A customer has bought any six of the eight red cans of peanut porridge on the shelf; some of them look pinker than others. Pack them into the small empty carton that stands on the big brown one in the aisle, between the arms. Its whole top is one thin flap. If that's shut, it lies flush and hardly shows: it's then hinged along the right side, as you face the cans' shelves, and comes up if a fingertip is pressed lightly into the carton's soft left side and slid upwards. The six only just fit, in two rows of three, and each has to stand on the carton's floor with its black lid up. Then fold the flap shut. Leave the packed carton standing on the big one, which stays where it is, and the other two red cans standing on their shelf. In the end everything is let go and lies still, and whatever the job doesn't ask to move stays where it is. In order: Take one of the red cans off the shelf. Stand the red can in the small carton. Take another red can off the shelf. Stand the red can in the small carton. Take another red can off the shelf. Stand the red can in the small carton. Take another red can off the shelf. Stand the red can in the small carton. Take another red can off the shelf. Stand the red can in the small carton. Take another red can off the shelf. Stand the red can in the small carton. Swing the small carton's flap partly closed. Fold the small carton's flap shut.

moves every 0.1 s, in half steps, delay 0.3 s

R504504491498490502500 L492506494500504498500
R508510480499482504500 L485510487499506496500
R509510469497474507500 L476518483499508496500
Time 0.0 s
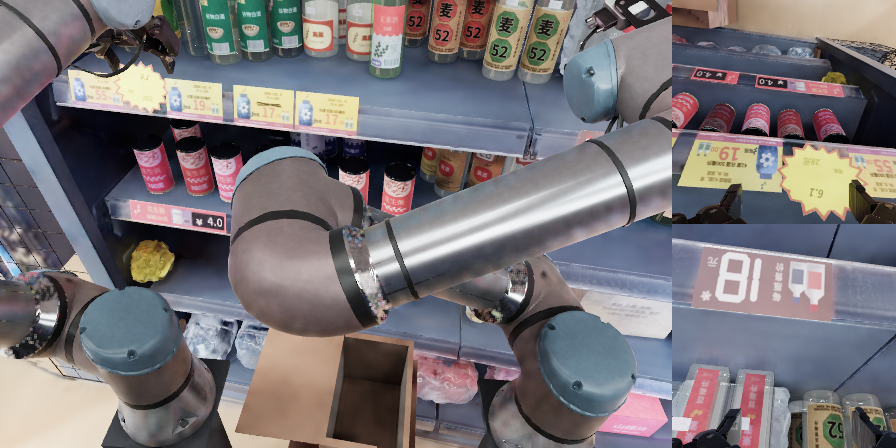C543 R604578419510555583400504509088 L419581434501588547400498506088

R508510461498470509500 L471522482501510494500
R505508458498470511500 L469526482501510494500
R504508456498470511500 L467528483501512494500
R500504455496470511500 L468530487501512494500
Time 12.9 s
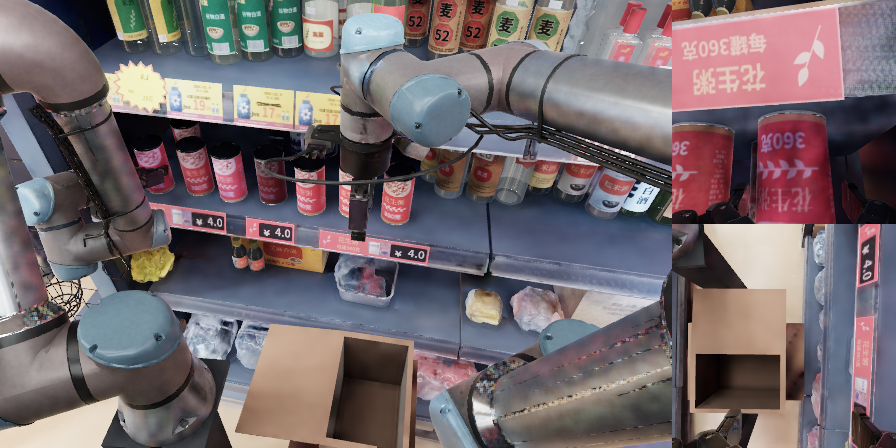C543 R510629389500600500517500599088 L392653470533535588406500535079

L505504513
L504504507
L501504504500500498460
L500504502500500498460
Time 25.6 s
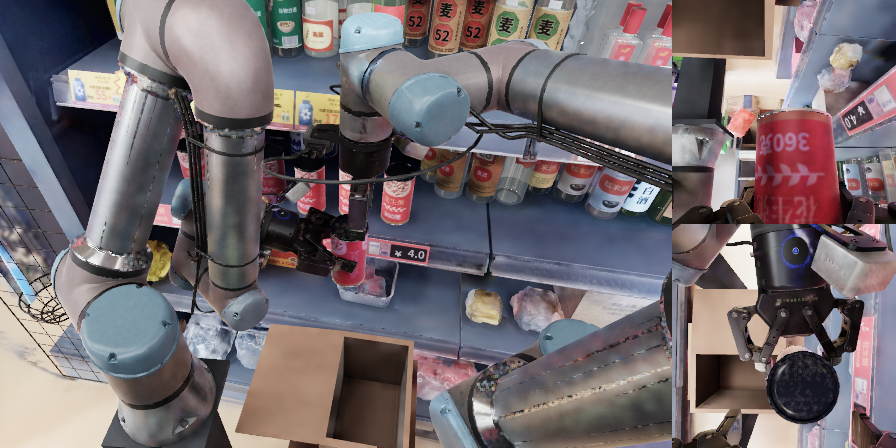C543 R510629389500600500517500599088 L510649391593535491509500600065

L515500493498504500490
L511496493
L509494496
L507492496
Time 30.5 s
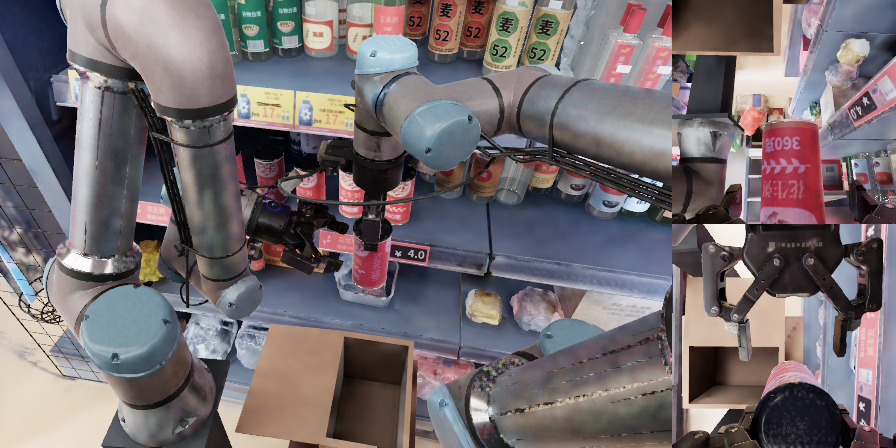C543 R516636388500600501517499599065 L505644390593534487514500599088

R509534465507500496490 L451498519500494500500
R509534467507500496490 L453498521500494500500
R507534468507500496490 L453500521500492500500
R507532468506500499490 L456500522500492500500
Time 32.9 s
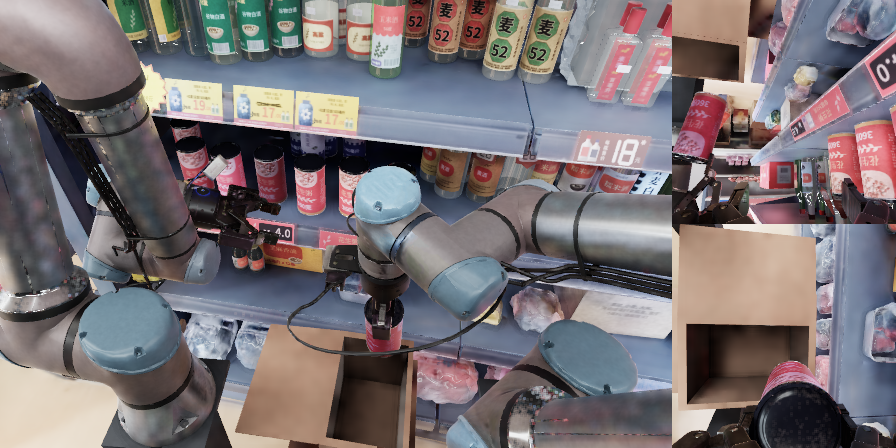C543 R520660364508598517516482597065 L474644406594534506494500600078

R503538469505500497490 L458502530500488500500
R504536470505500497490 L458502530500488500500
R504538472505500497490 L457504528500488502500
R503538475506500499490 L457504528500488502500
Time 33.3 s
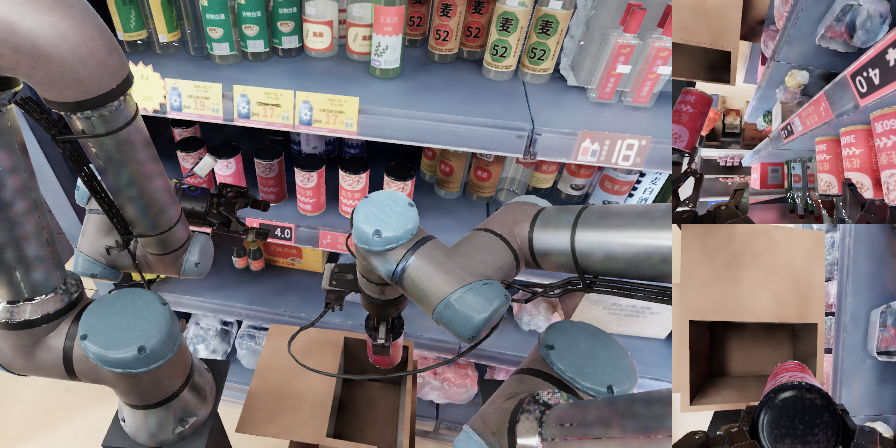C543 R520664361509598519516480597065 L469644409594534509490500600078

R503540479 L457504528500490502500
R502540483504500499490 L457504528500490502500
R502530489 L458502530500490500500
R501520494 L458502530500488500500
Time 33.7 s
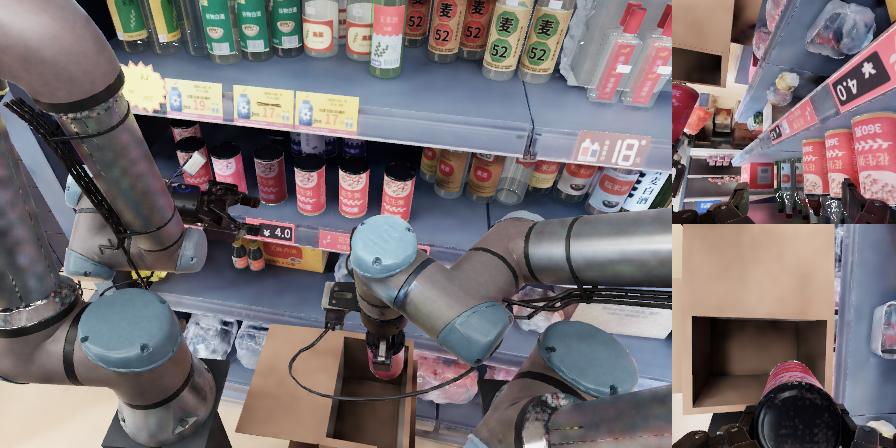C543 R521669358510597521515478596065 L464644412593534514485500599078

R501510496 L458502530500488500500
R500504498 L456504530500488500500
L455504529500488500500
L455506529498488502500
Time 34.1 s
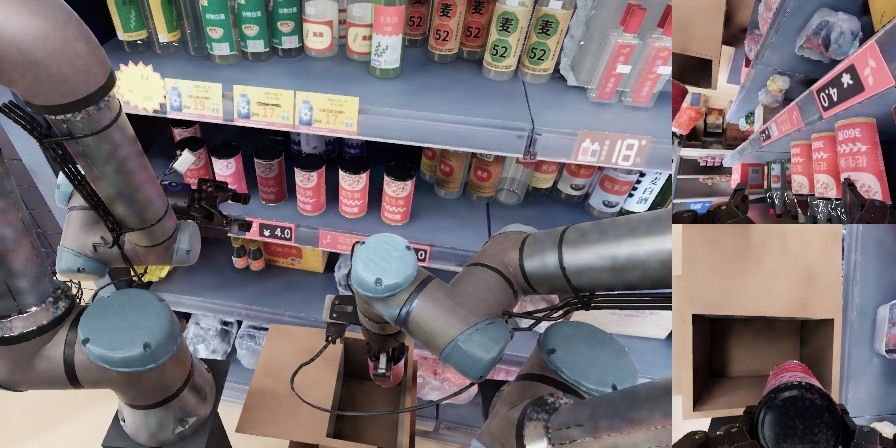C543 R521673356511597523515476596065 L460645415592534517481500598078

L455506529498488502500
L457506528498490502500
L457504528500490502500
L457504528500490502500
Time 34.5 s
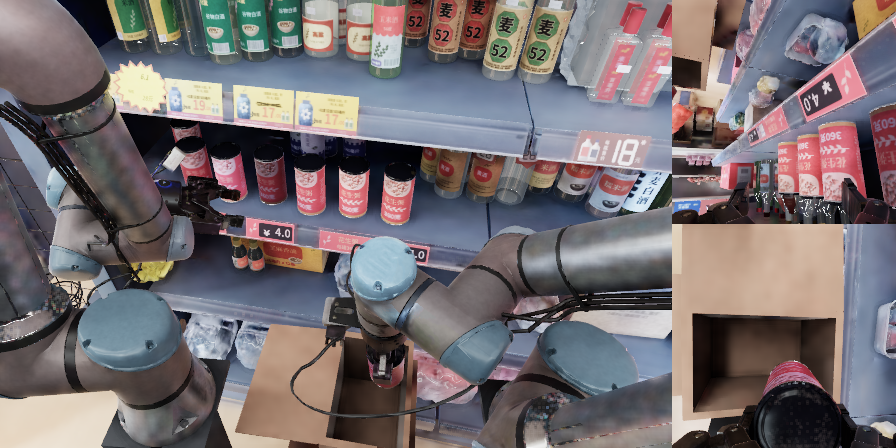C543 R521674355511597523515476596065 L455645419592534522477500597078

L457504528500488500500
L457504528500488500500
L457504528500488500500
L457504528498488500500
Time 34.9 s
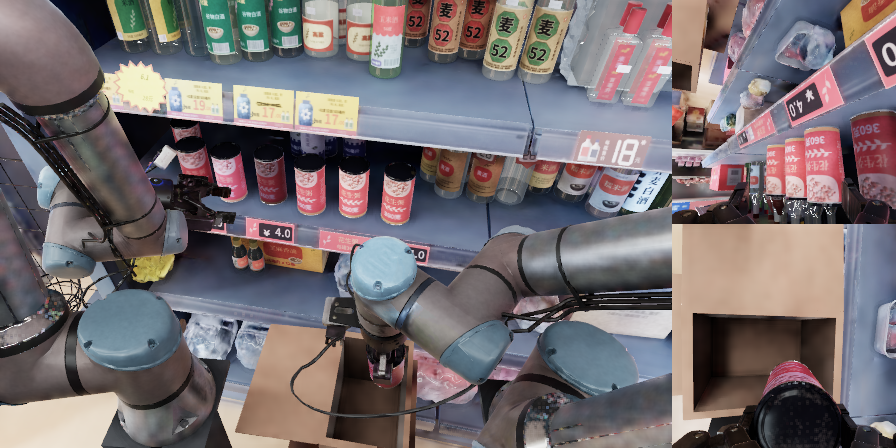C543 R521674355511597523515476596065 L449645423590534526472500596078

L456504530498488500500
L457506528498488500500
L457506528498488502500
L457506528500488502500
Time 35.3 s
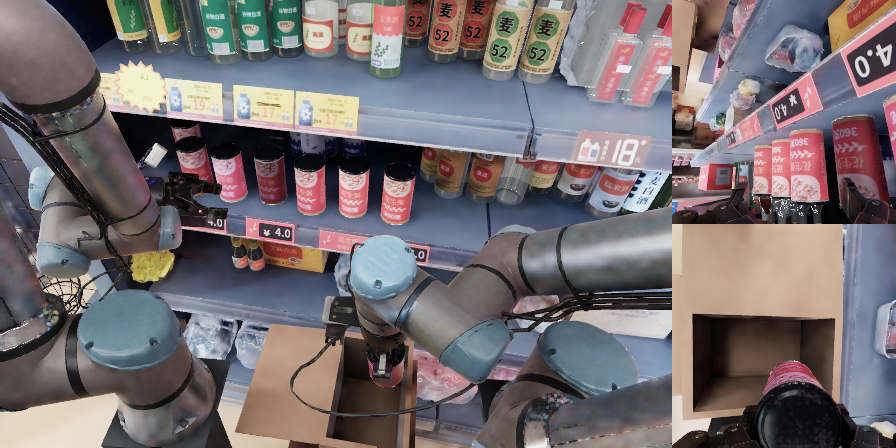C543 R521674355511597523515476596065 L444645426589534531467500595078

L457506528500490502500
L455506529500488500500
L455506529498488500500
L455506529498488500500
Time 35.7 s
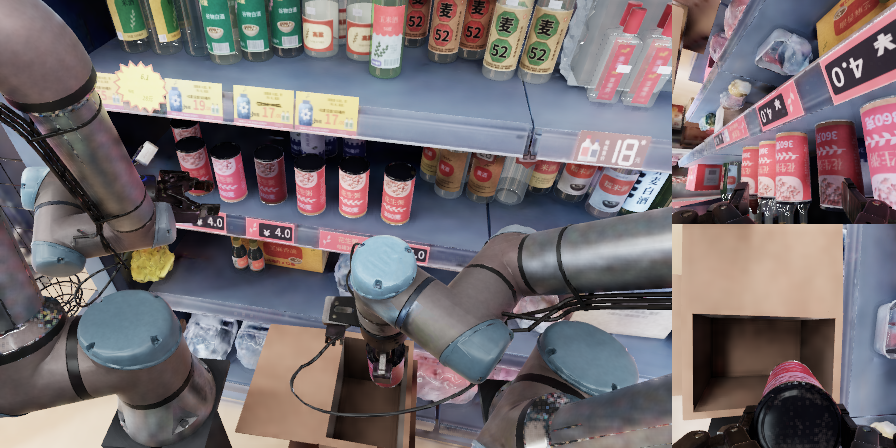C543 R521674355511597523515476596065 L440645429588534534464500593078

L455504529498488500500
L457504528498490500500
L457506528498490500500
L457506528498488502500
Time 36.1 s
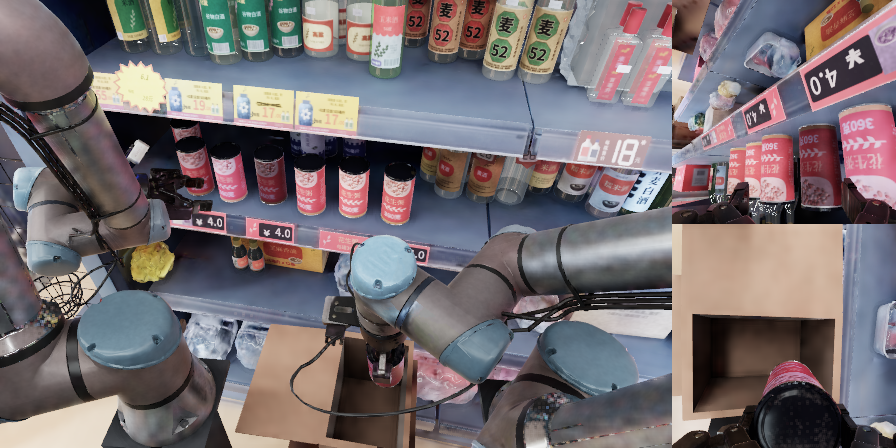C543 R521674355511597523515476596065 L434646433586534539459500591078

L457506526500488502500
L455506527500488502500
L455506527500488500500
L455506529498488500500
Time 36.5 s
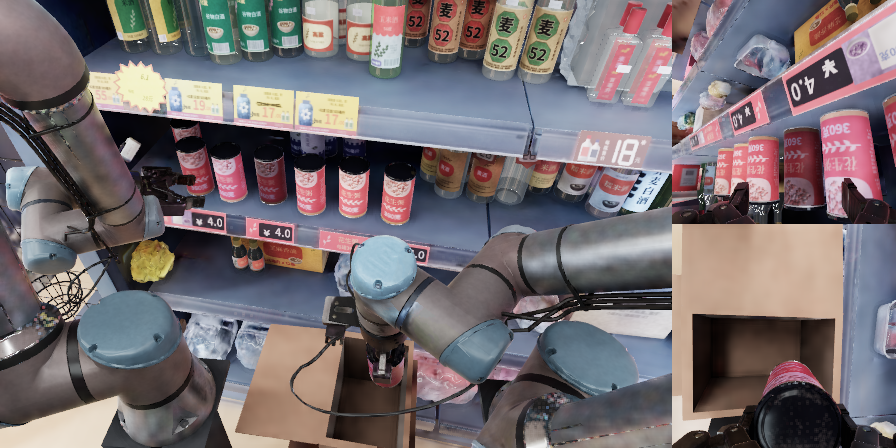C543 R521674355511597523515476596065 L429646436584534542455500589078

L455506529498488500500
L457506526498488500500
L457506526498488500500
L455506527500488502500
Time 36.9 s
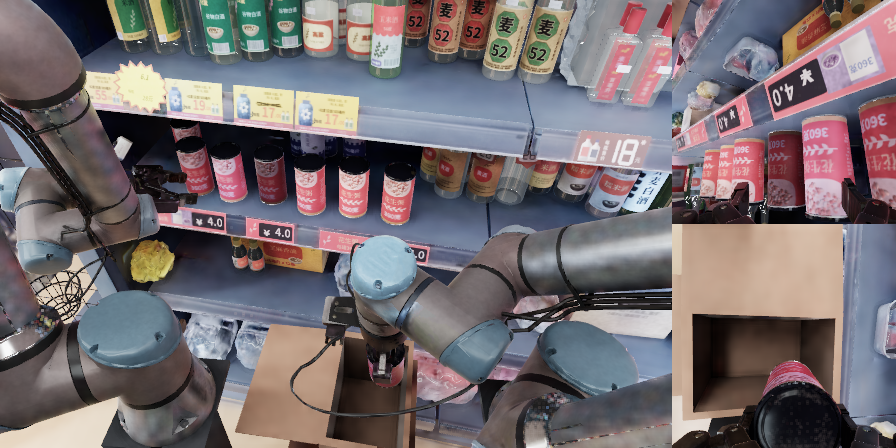C543 R521674355511597523515476596065 L425646439582534546451500587078

L455506527500488502500
L455506527500488502500
L455506527498488500500
L455506527498488500500
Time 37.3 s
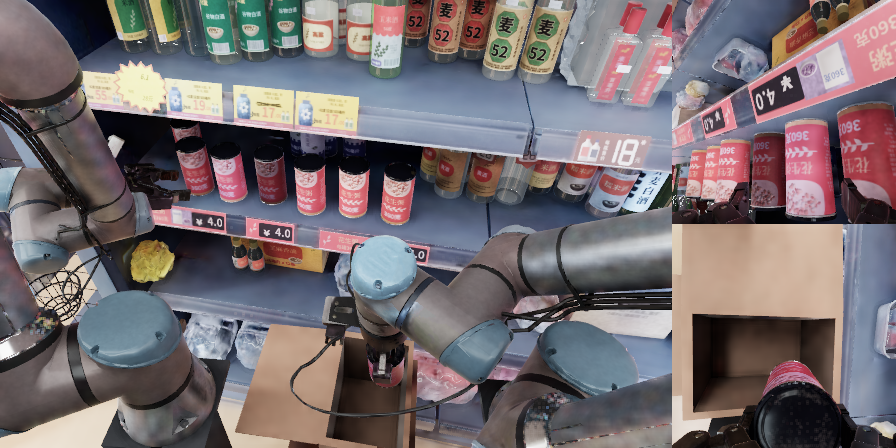C543 R521674355511597523515476596065 L419647442580534550447500585078

L456506524498488500500
L458506524498488500500
L464506520498490500500
L468506520498490500500
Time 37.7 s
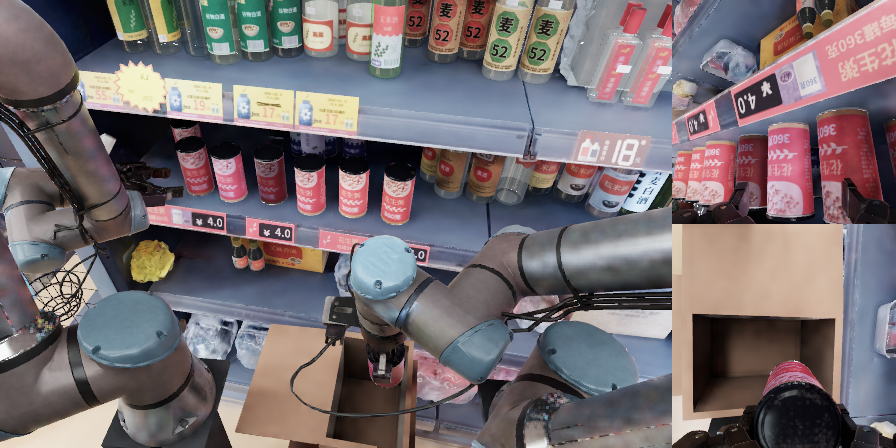C543 R521674355511597523515476596065 L415647445578534553443500582078

L471508519500490500500
L473508518500492500500
L475508518500492502500
L477506517498492502500
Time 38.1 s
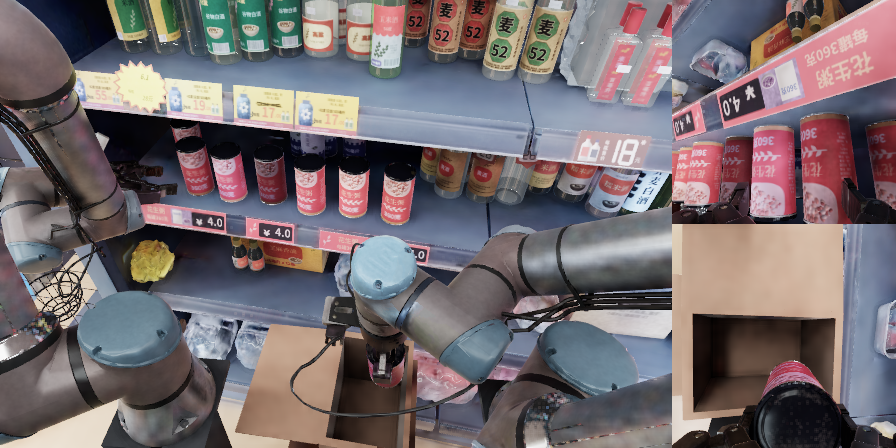C543 R521674355511597523515476596065 L410647448575534557440500580078

L479506515498494502500
L481506515498494500500
L482506512
L484504512498494500500
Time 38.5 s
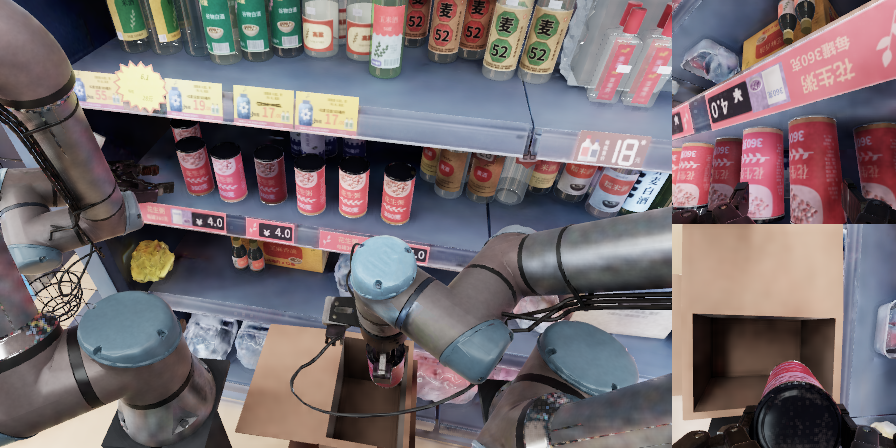C543 R521674355511597523515476596065 L407648450573534559437500578078

L488504509
L490504508
L492504508
L492506510
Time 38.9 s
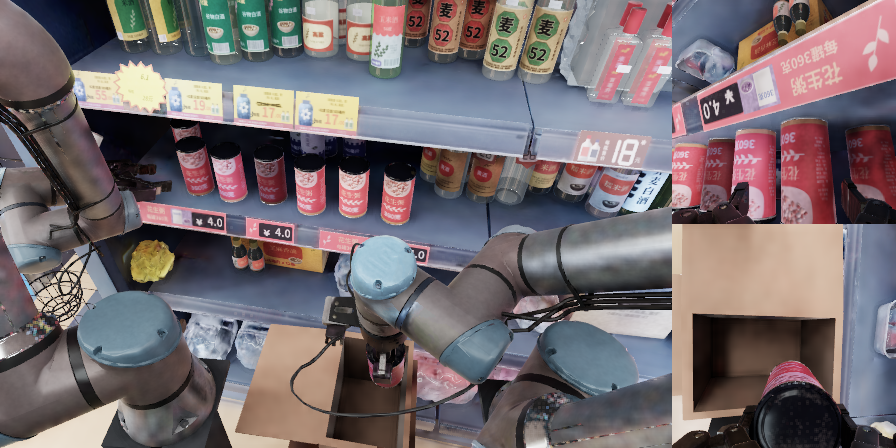C543 R521674355511597523515476596065 L405648451572534560436500577078

L494506510500496500500
L494506510
L494506510
L494504510
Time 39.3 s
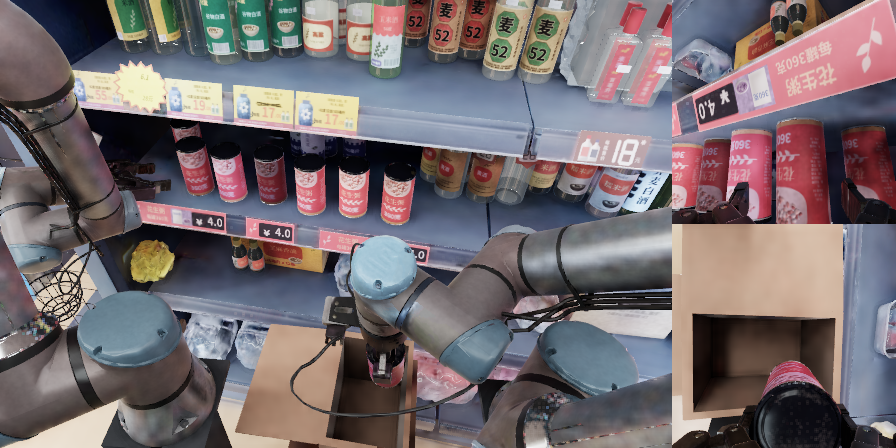C543 R521674355511597523515476596065 L405648452572534561435500576078

L494504510
L496504509
L496504509498496500500
L495504507
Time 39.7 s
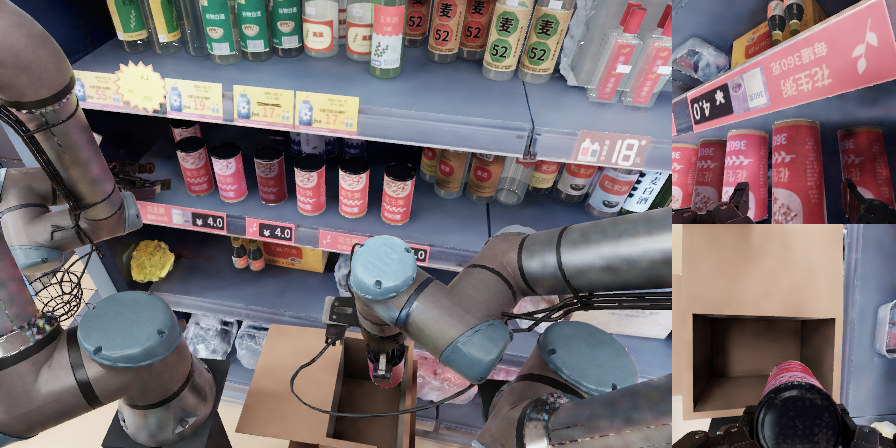C543 R521674355511597523515476596065 L404649453571534562434500575078

L498506509
L498506509
L498506509
L499504506
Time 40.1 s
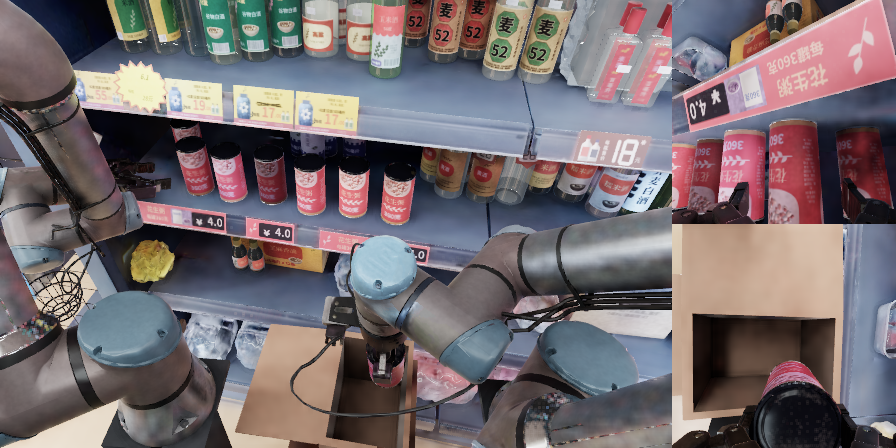C543 R521674355511597523515476596065 L404649454571534562434500575078

L499504504
L499504504
L498504502
L498502502
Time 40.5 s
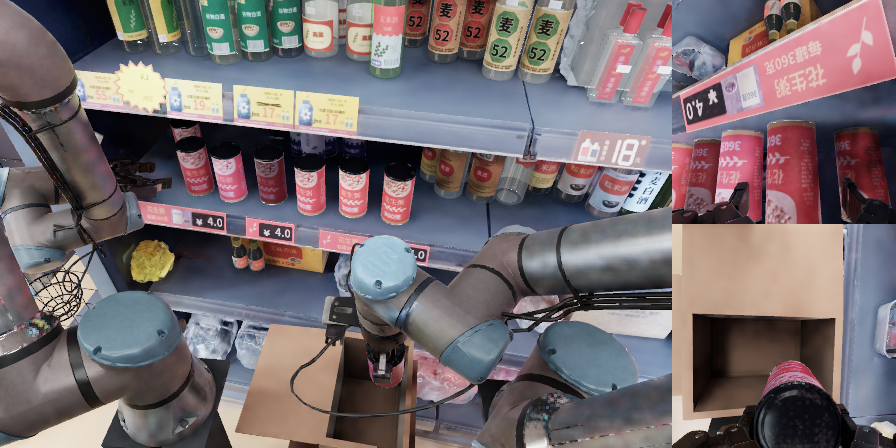C543 R521674355511597523515476596065 L404649455570534563433500574078

hold
hold
hold
hold
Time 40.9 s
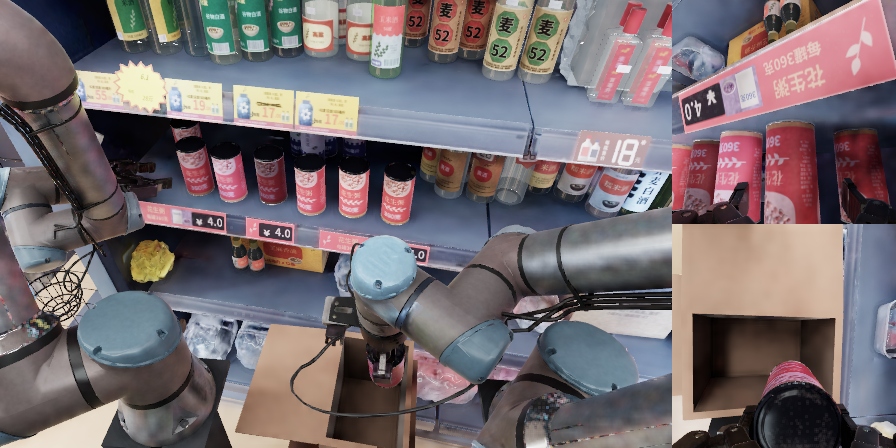C543 R521674355511597523515476596065 L404650455570534563433501574078

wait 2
R500512502 L503500503
R503524505 L508500506
R504536507 L510502510
R506544509 L513504511
R506548509 L513506513
R506550509 L515506513
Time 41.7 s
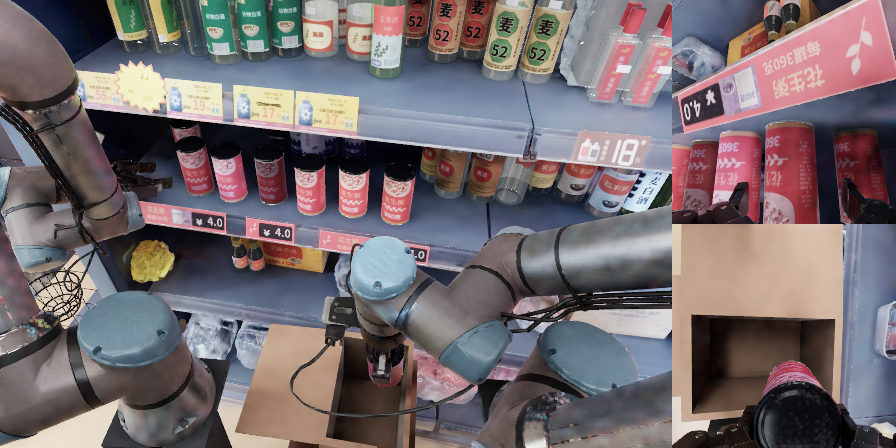C543 R521675356511597523515476596065 L404650456570534563433501574078

R506550509 L515508513
R504548509 L515508513
R506548509 L515508513
R506548509 L516506515
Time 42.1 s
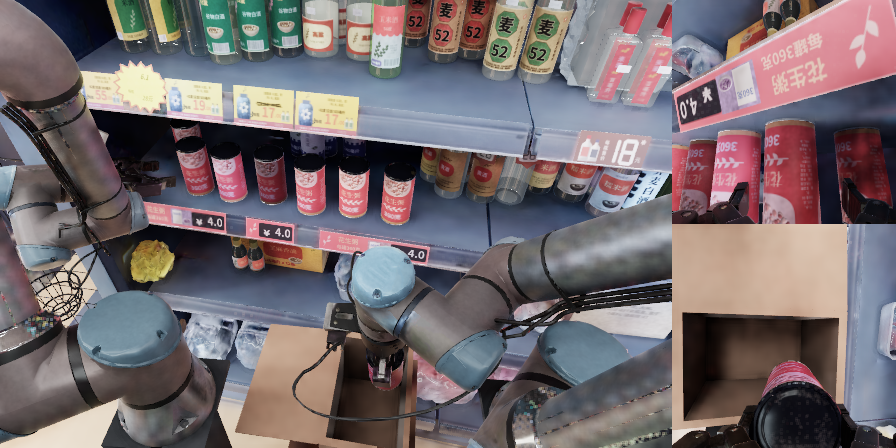C543 R521679357511597523515476596065 L405650457570534563433501574078

R508548508 L516506515
R508550508 L516506515
R508550508 L514506515
R510550508 L513508513
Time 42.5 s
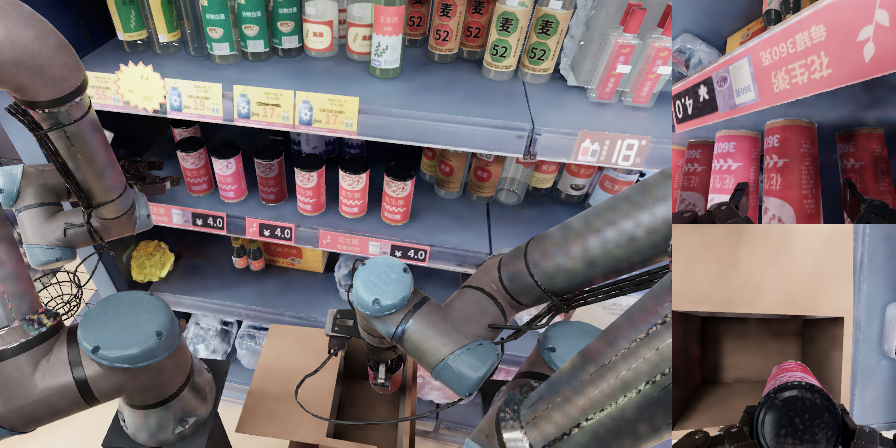C543 R522686358511597523515476596065 L407650459570534563433501574078

R510550508 L513508513
R510548508 L515508513
R508548508 L515508513
R506548509 L515506513
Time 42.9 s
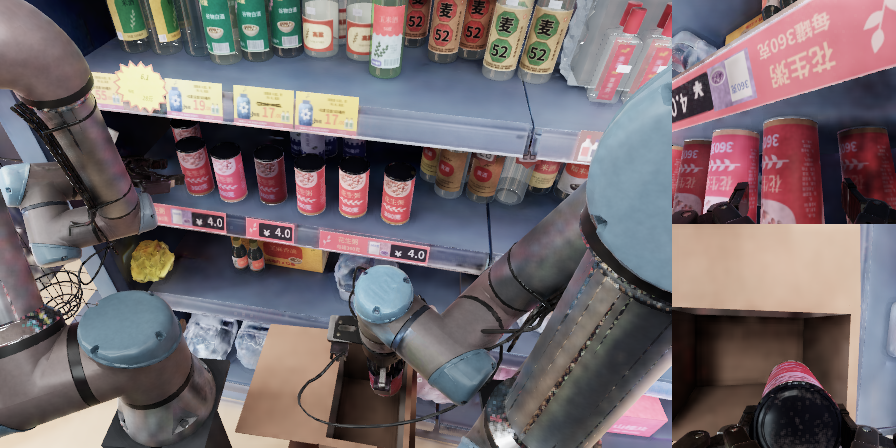C543 R523691360511597523515476596065 L409651460570534563433501574078

R504548509 L516506515
R504548509 L516506515
R504548509 L516508515
R504548509 L516508515
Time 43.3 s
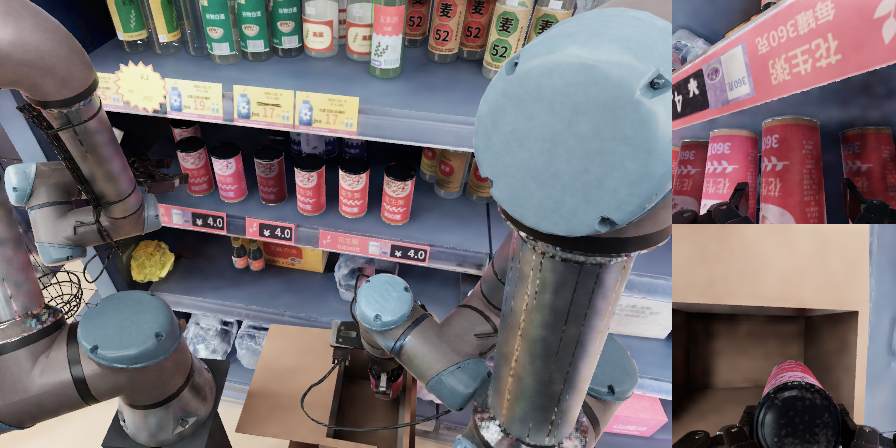C543 R523697361511597523515476596065 L411652462570534563433501574078

R504550509 L515508513
R504548509 L515508513
R504548509 L515506513
R505548511 L515506513
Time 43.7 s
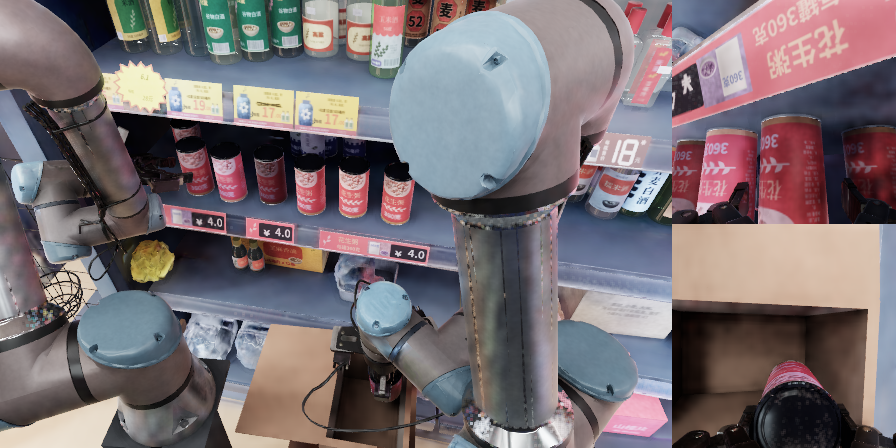C543 R524703362511597523515476596065 L413652464570534563433501574078

R505548511 L515506513
R505548511 L515508513
R505550511 L516508515
R502548510 L513508513
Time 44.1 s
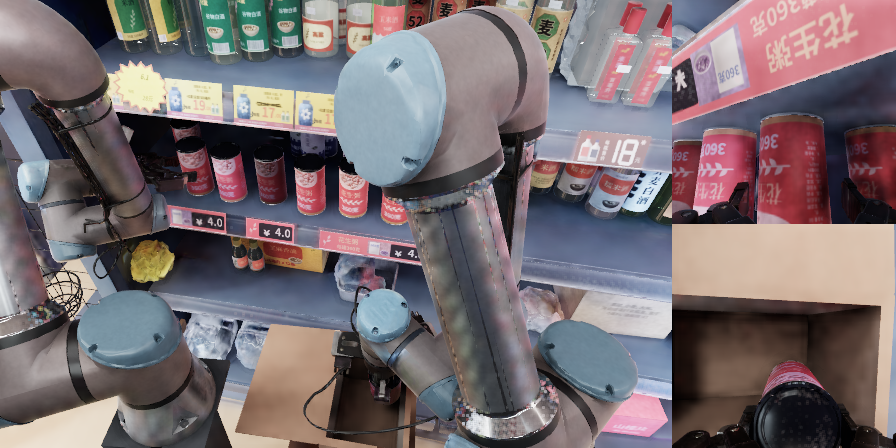C543 R524708364511597523515476596065 L415653465570534563433501574078

R502544510 L513508513
R502542508 L513506513
R504534507 L515506513
R503530505 L516506515
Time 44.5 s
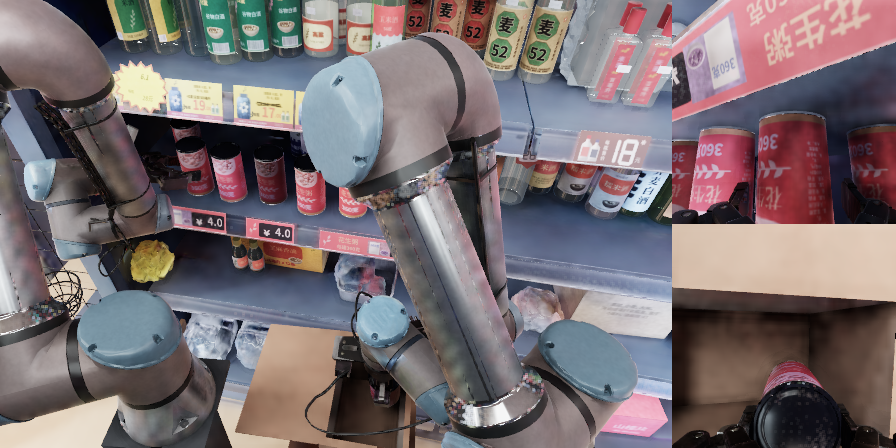C543 R524713365511597523515476596065 L416653467570534563433501574078

R503520503 L515508513
R502512502 L515508513
R500506500500500500514 L510506510
R500504500500500500513 L508506506
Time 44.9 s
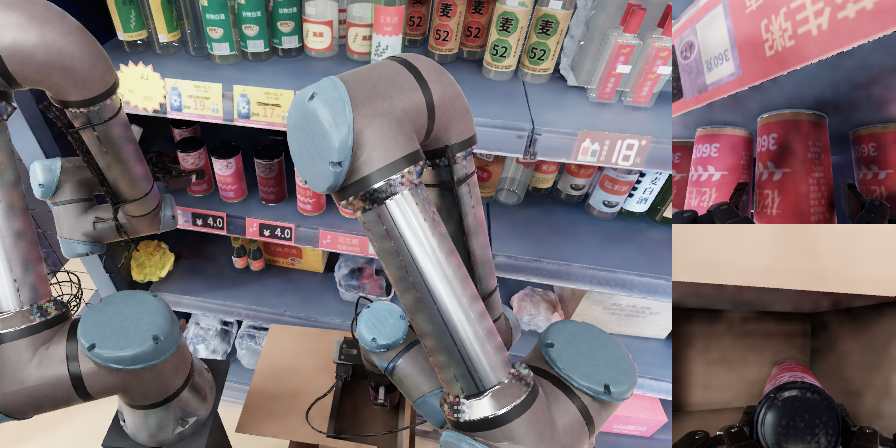C543 R524718366511597523515476596065 L418654469570534563433501574078

R500502500500500500513 L505504505500500502460
R500502500500500500513 L502504502500500502460
R499492496500500500511 L502504502500500500460
R499484494
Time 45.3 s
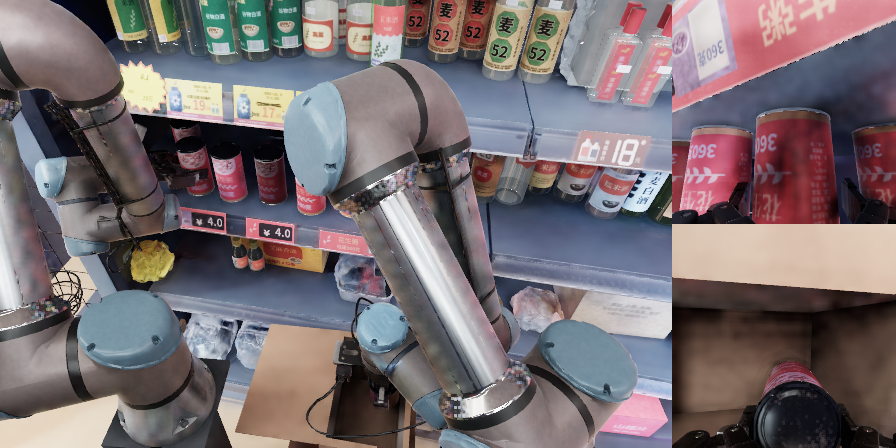C543 R525719366511597523515476596065 L419654470570534563433501574078

R498476492 L500502500500500500460
R498472490 L500502500500500500460
R498472492 L500502500500500500460
R500472492 L500502500500500500460
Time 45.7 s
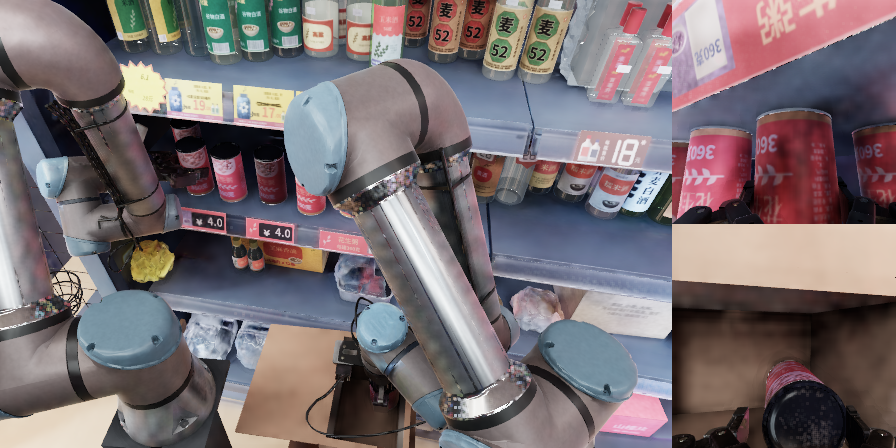C543 R524719366511597523515475596078 L420654470570534563433500574066

R501476494
R498472492 L500490500
R498466490 L500478500
R497460488 L500466500
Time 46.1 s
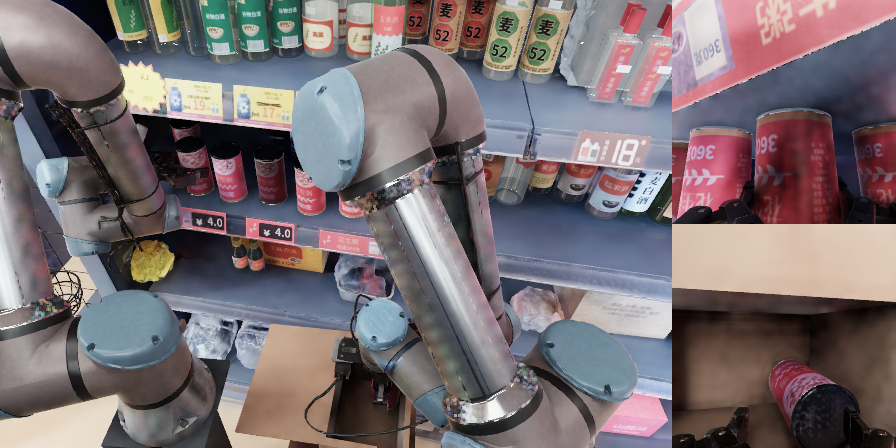C543 R524716366510597523515475596077 L420654470570534563433500574066

R497456488 L500456498
R498466490 L500462498
R498476492 L500472498
R501486494 L500482500
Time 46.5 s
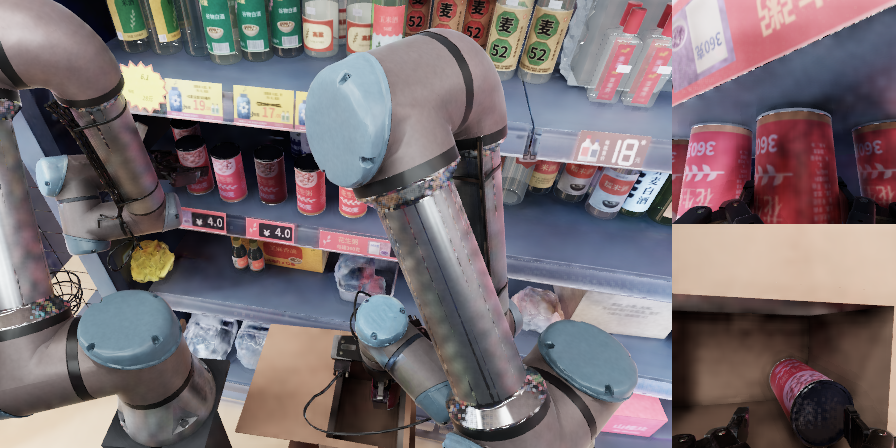C543 R524712365510597523515475596077 L420653470570534563433500574066

R501492496 L500488500
R502496498 L500492500
hold
hold
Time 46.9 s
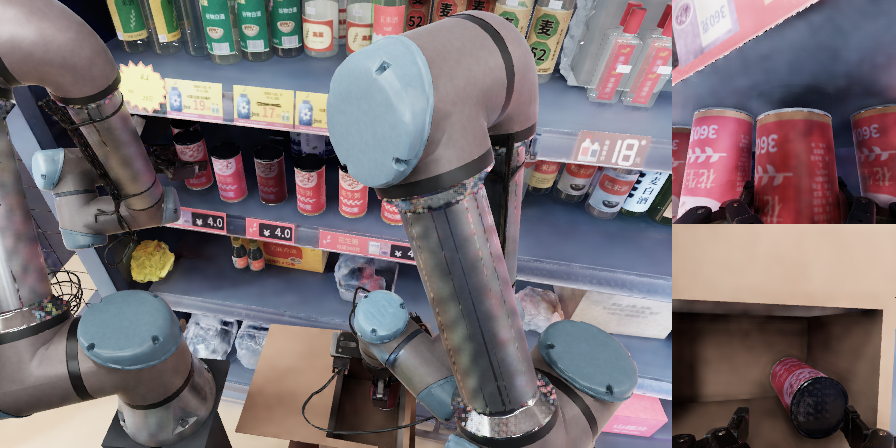C543 R523709364510597523515475596077 L420649470570534563433500574066

hold
hold
hold
hold
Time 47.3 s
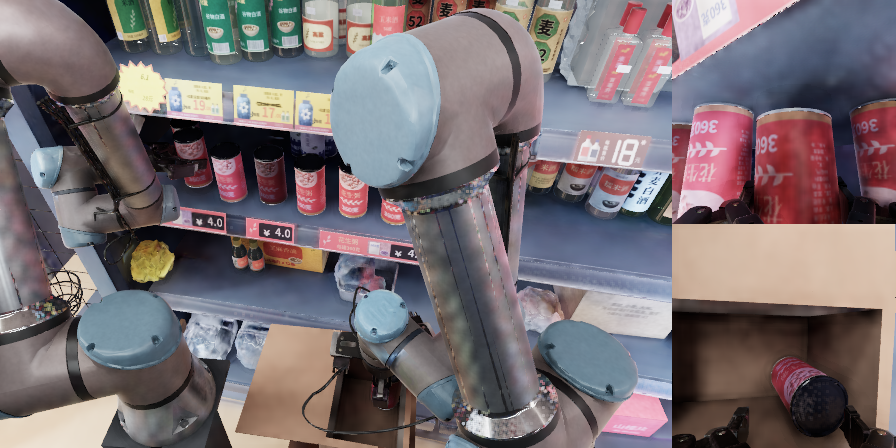C543 R523708364511597523515475596077 L420648470570534563433500574066

hold
L500504500
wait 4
R498488498 L495498489500502500490
R497478495 L491496477500504500490
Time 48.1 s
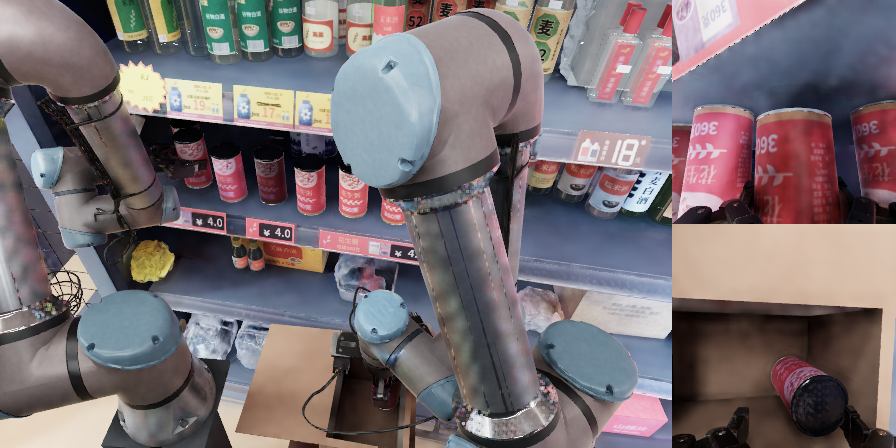C543 R523708364511597523515475596077 L420649470570534563433500574066

R494466493 L488496466500508500490
R492458494500500498500 L488492458500510500490
R491454498 L492492455500510500490
R490454502498500498500 L495494452500510500490
R489452507496500499511 L501494451500510500490
R490452508496500499511 L506496452500512500490
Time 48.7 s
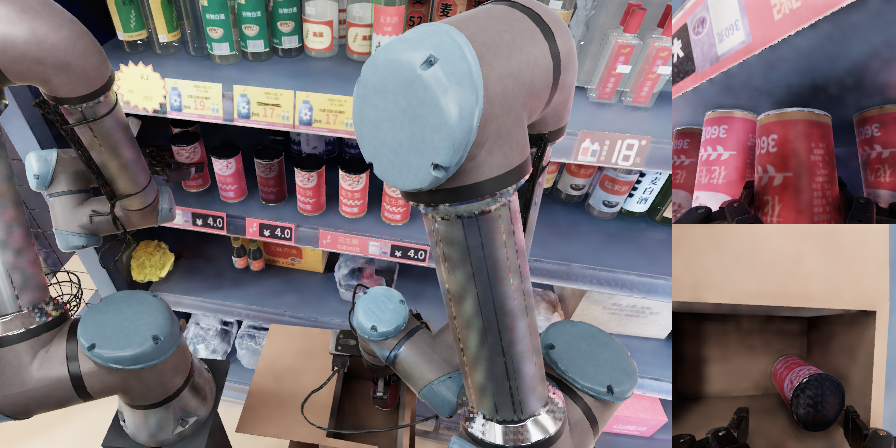C543 R523705363511597523515476596077 L419649467571534561435500576066

R490452510496500501511 L509496451500512500490
R490452510496500501511 L509496451500512500490
R490452512 L514496452500512500490
R490452512496502501500 L516498453500510500490
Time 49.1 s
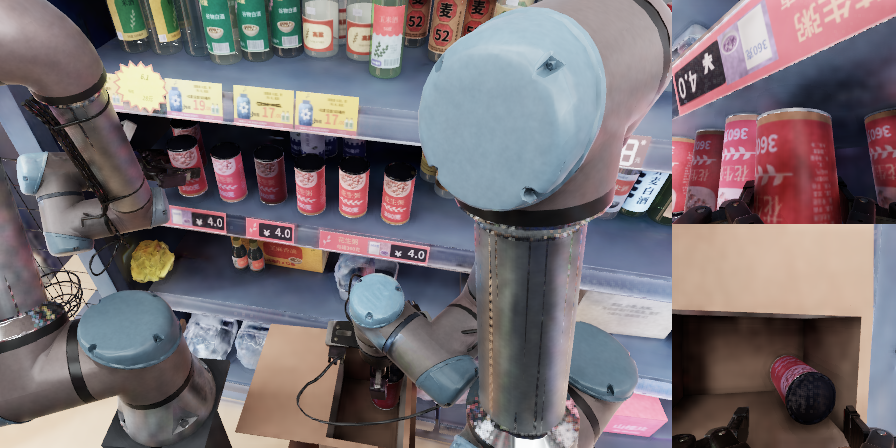C543 R522699363512597522515477596081 L419648461574534558438501579066

R491452514 L521498454500510500490
R491454514497502503500 L521498454502510500490
R491454516 L525498457502510500490
R491454516497500503500 L528498459502510500490
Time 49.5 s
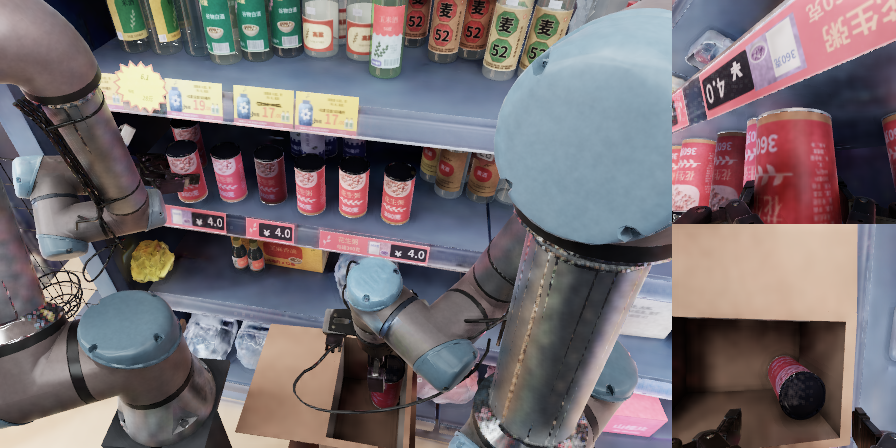C543 R521694365511597520515478596088 L420648455577535554442501582066

R491452516495500503500 L530498459500510500490
R491452516 L532498460500512500490
R491452516 L532498460500512500490
R491454516497500503500 L532498462500512500490
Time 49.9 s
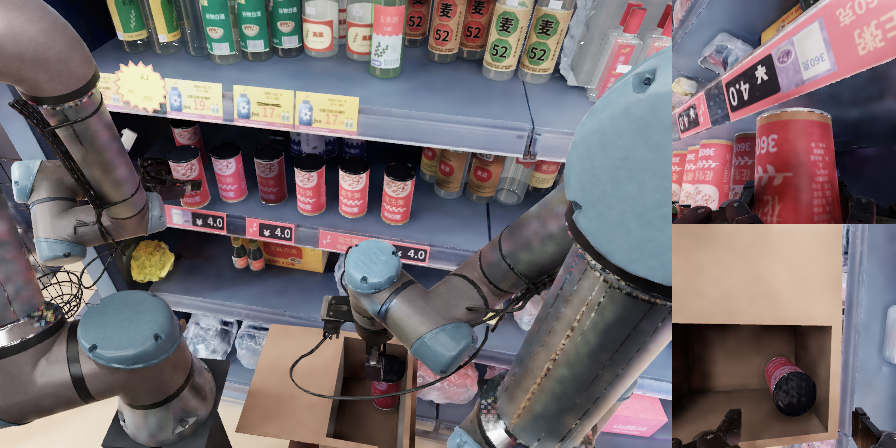C543 R520688367511598519516479597088 L423648450579534551446501584066

R493454516 L535498463500510500490
R493454516495500503500 L537498465500510502490
R494452518 L537498465500510502490
R492452518 L540498467500510502490
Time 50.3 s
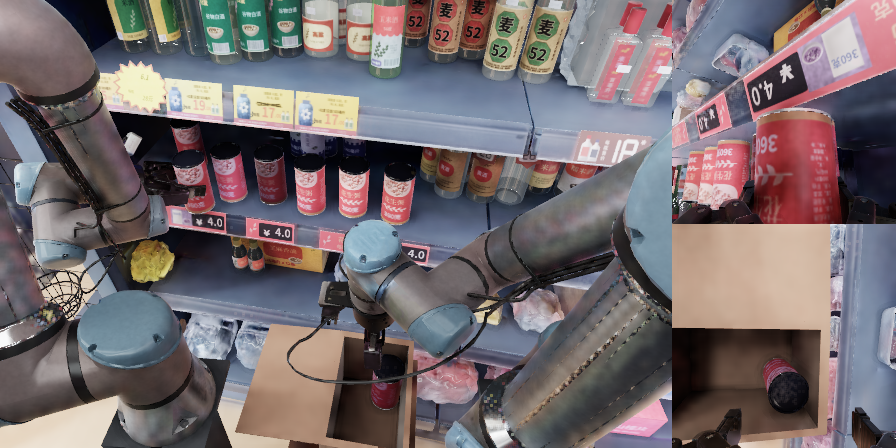C543 R519683368510598517516481597088 L426648446581534548449501586066

R492452518495500503500 L538498467500510500490
R492452518 L540498467500510500490
R492452518 L540498467500510500490
R491454516497500503500 L538498469502510500490
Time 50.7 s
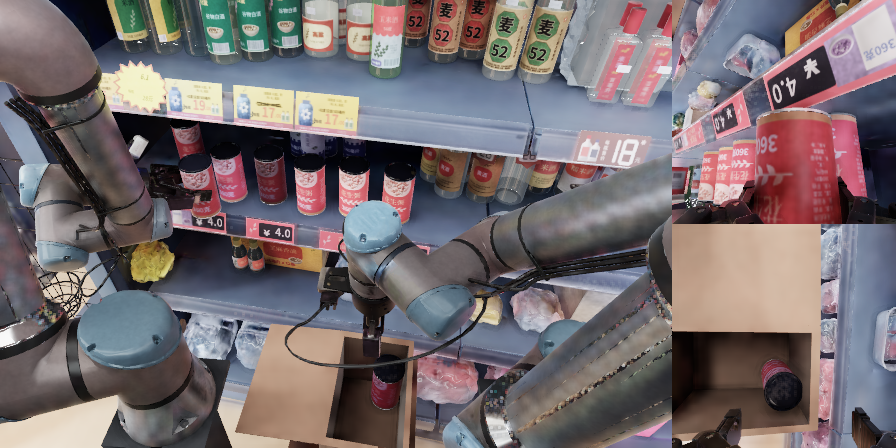C543 R518677371509598515516483597088 L431648441583535544453501588066

R491454516 L538498469502510500490
R493454516495500503500 L539498471502510500490
R493454516 L541498470502510500490
R494452518 L542498470500508500490
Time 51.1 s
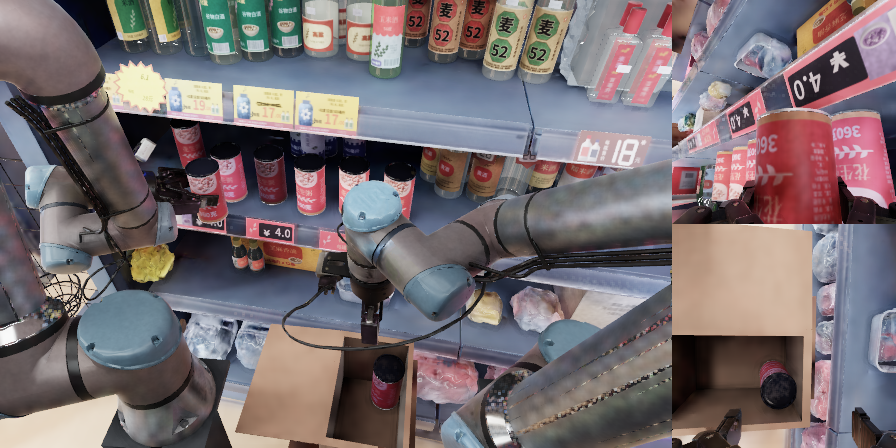C543 R517673372508599514516485598088 L435648438585535541456501590066

R492452518495500503500 L542498470500508500490
R492452518 L542498470500508500490
R492452518 L541498470500510500490
R494454518497500503500 L539498473500510500490
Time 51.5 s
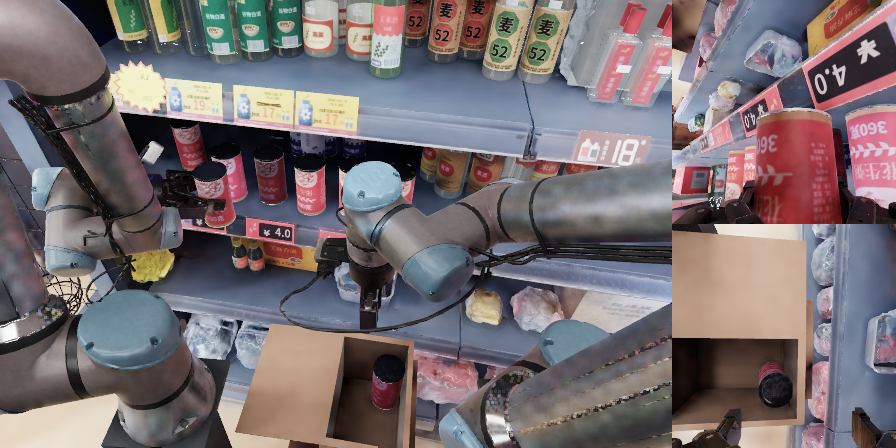C543 R516667375507599512516487598088 L441648434586534537460501592066

R493454516497500503500 L541500472500510500490
R493454516495500503500 L541500472500508500490
R491454516 L541500472500508500490
R492452518 L543500472500508500490
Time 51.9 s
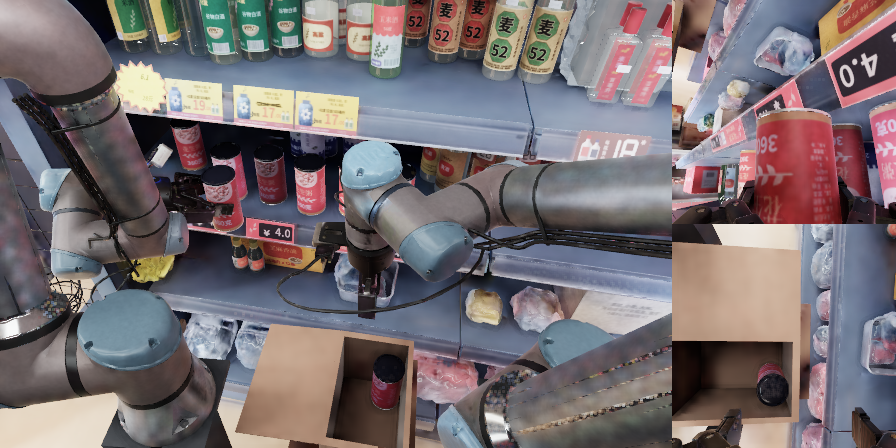C543 R515662377506599511516488598088 L445648431588534534463501593066

R492452518497502503500 L543500472500510500490
R492452518497502503500 L543500472500510502490
R494452518495500503500 L543500472500510502490
R493454516 L541502472500508500490
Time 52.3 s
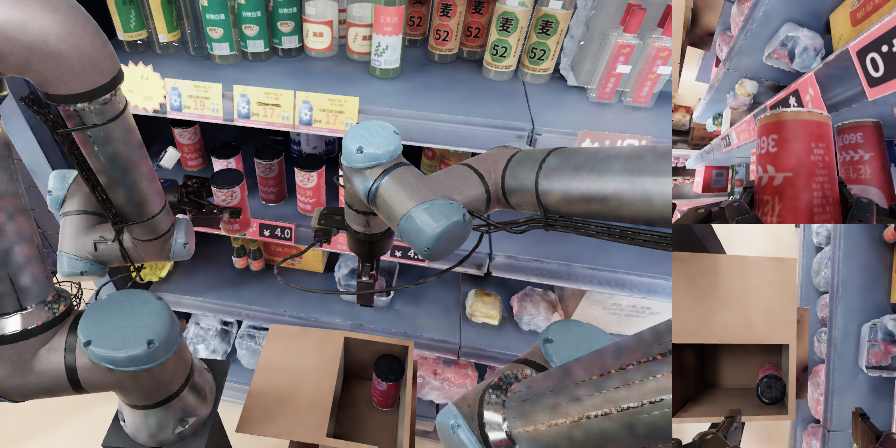C543 R514656379505599509516490598088 L450648428589534531467501594066

R493454516 L541500472500508500490
R493454516497500503500 L541500474500508500490
R492452518 L541500474500508500490
R492452518495500503500 L541500474500510500490
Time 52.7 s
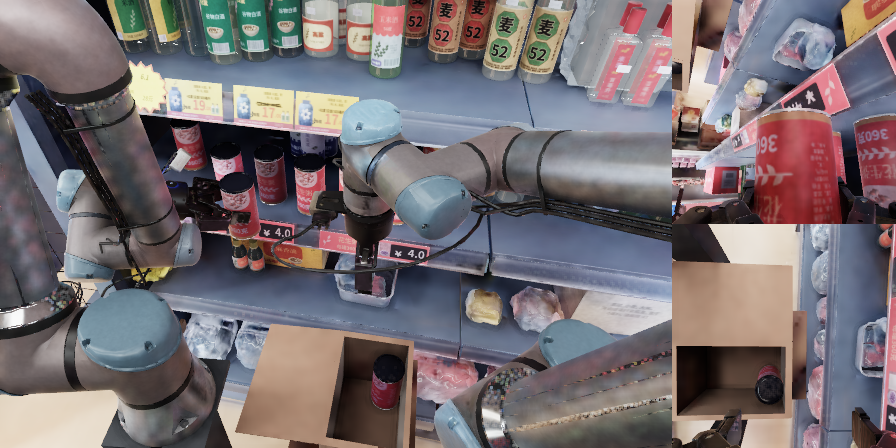C543 R513650381504600507517493598088 L456648424590534527471500596066

R492452518 L543502474500510500490
R492452518 L543502472500510500490
R494452518495500503500 L543502472500508500490
R493454516 L541502472500508500490
